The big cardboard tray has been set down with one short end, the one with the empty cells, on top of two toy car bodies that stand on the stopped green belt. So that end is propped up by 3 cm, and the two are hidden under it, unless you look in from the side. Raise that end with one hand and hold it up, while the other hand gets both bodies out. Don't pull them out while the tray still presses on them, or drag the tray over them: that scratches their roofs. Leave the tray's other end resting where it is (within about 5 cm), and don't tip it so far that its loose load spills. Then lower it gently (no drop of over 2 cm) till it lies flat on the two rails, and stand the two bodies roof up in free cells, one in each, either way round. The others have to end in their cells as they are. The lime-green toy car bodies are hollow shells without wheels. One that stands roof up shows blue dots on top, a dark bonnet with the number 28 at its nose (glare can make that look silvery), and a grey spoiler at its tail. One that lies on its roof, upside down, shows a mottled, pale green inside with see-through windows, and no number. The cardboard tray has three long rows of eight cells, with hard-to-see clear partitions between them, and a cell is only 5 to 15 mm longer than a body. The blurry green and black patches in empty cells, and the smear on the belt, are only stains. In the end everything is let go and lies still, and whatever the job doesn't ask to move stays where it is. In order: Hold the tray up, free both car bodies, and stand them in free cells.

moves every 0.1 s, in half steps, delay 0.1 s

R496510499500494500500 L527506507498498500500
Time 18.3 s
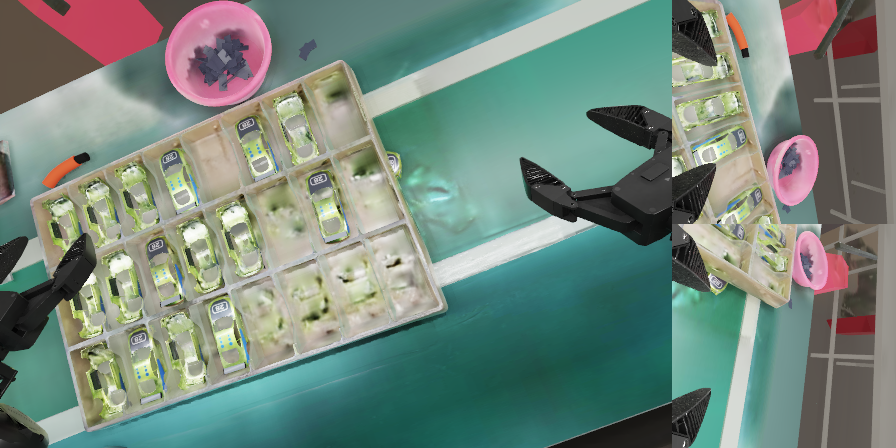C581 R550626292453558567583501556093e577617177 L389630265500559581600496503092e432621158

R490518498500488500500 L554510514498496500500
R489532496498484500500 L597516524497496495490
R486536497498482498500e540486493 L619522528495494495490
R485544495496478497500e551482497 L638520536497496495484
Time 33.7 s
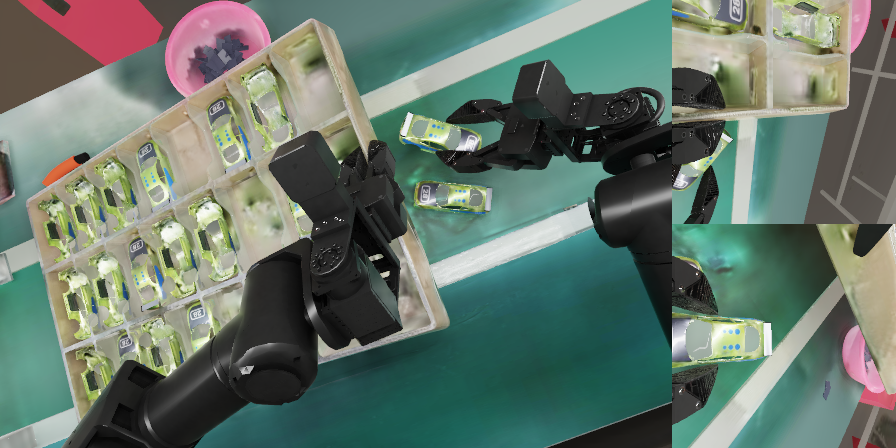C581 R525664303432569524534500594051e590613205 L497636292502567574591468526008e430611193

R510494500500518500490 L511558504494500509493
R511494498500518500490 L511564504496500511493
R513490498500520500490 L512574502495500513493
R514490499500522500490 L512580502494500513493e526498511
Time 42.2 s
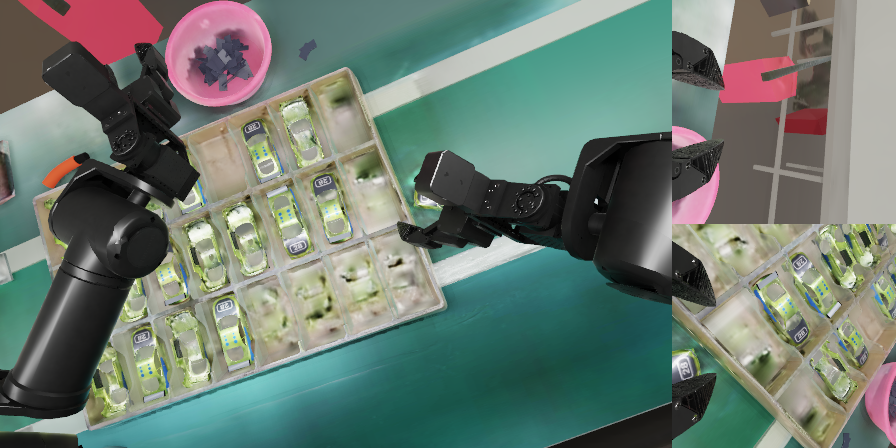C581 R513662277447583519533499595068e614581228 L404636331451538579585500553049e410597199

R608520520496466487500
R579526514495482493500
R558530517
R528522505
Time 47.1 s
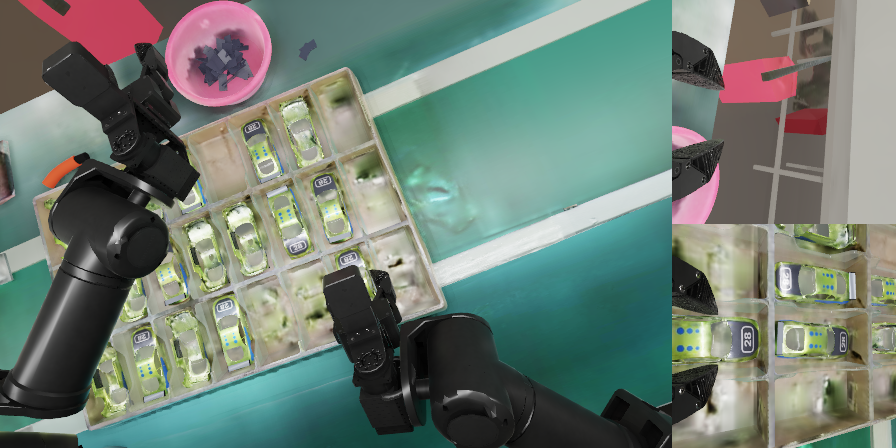C581 R489676247482586547594500535051e577619188 L404636331451538579585500553049e410597199

R500506498
hold
hold
R500500500500498500514
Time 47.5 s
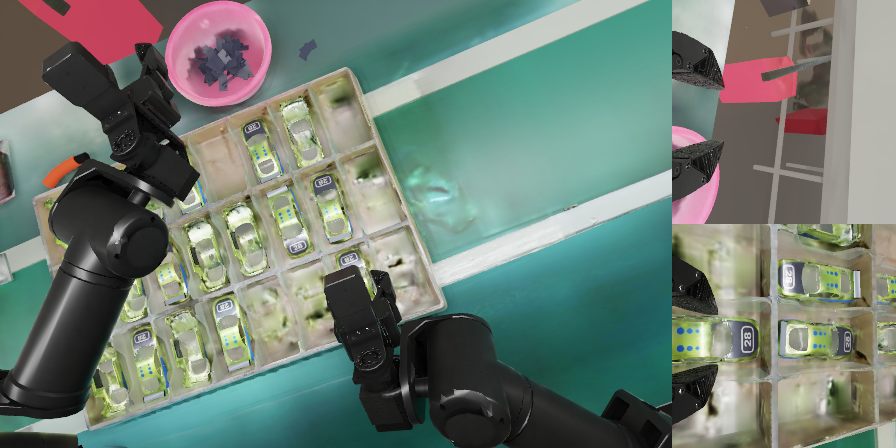C581 R489677246483587547594500535051e578619188 L404636331451538579585500553049e410597199

R500500500500498500508
R500500500500500500506
hold
hold
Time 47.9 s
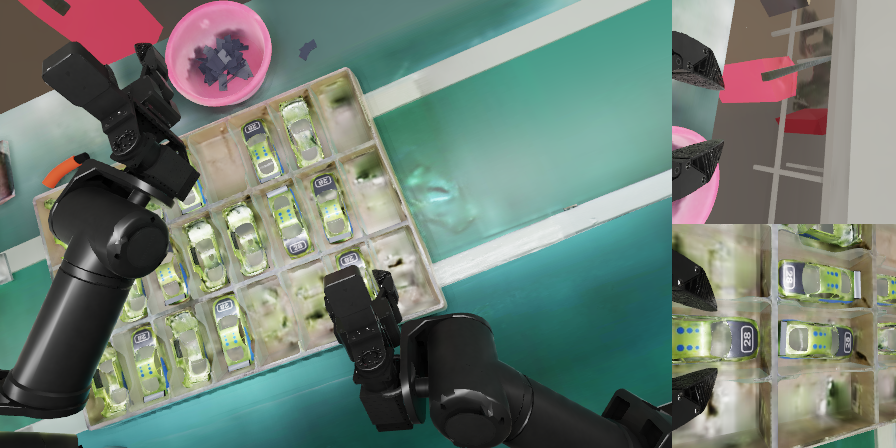C581 R489677246482587547594500535058e577619188 L404636331451538579585500553049e410597199

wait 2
R500476500
R500452500
R501432506
R506424511504500503500
R536436539509492506505
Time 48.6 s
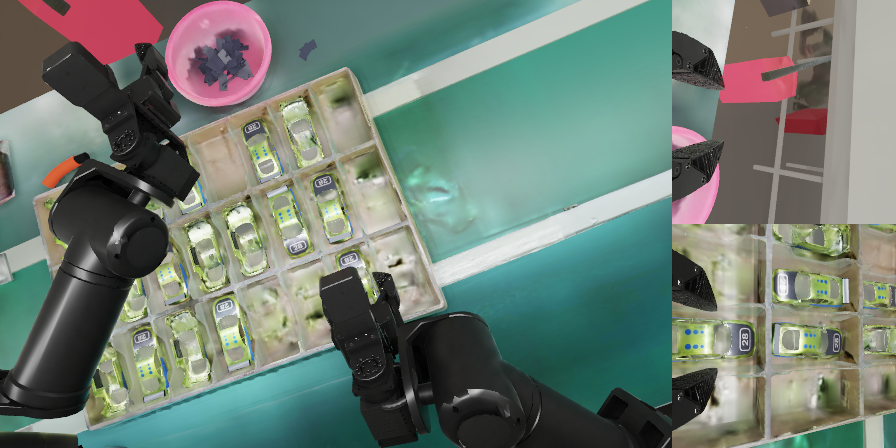C581 R489668246482587546593500536058e578619188 L404636331451538579585500553049e410597199

R564454563513488506505e570478517
R589468581517486505508e596462518
R589474577517486507506
R590478574518488503507
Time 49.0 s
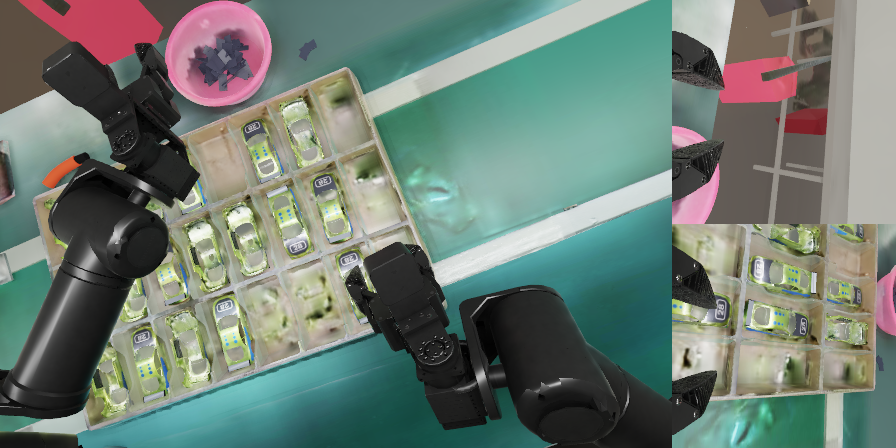C581 R501659257472581551589502546064e591613192 L404636331451538579585500553049e410597199

R580482563516488503505
R562488548510490502505
R550492536508492501500
R527494519
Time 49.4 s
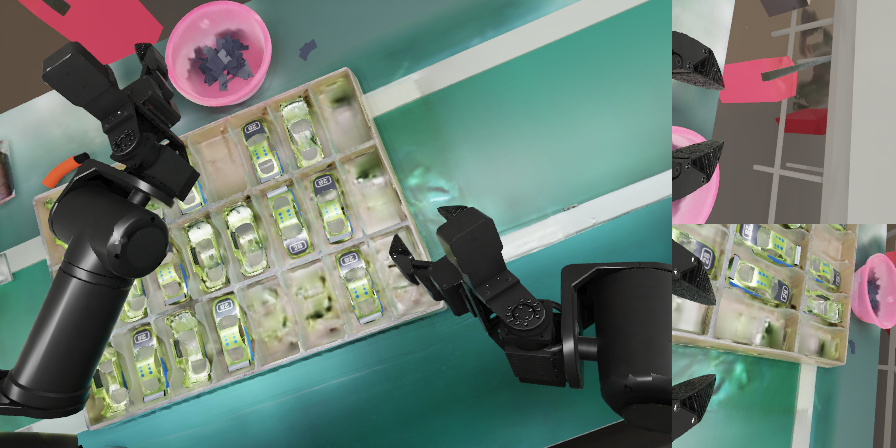C581 R514655269464575556585501553070e609601195 L404636331451538579585500553049e410597199

R514500503
hold
hold
hold
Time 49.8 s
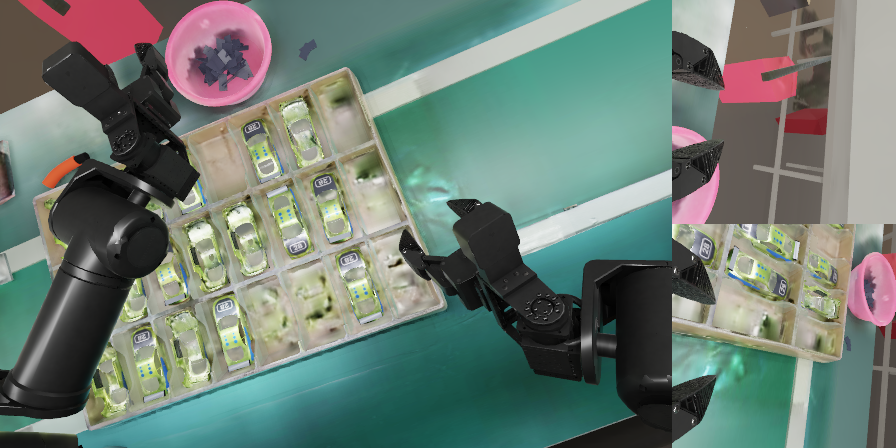C581 R517655270464574556584500554071e612597195 L404636331451538579585500553049e410597199

hold
hold
hold
hold
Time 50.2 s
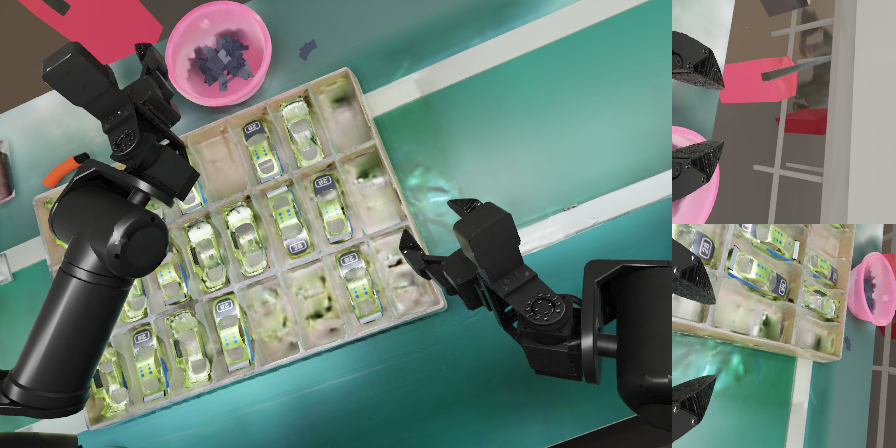C581 R517655271464574556584500554071e612597195 L404636331451538579585500553049e410597199

hold
hold
hold
hold
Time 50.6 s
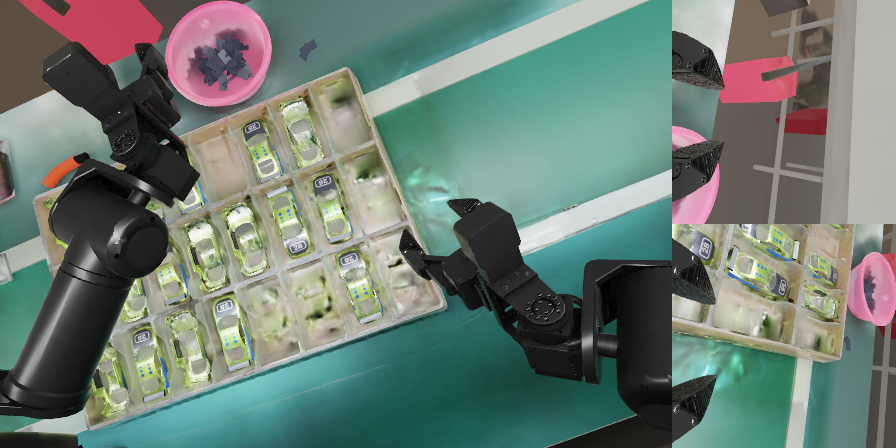C581 R517655271464574556584500554071e612597195 L404636331451538579585500553049e410597199

hold
hold
hold
hold
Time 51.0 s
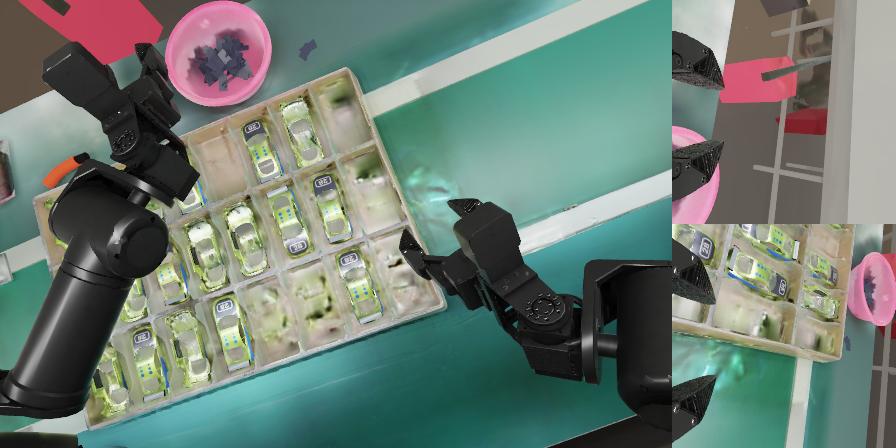C581 R517655271464574556584500554071e612597195 L404636331451538579585500553049e410597199

done
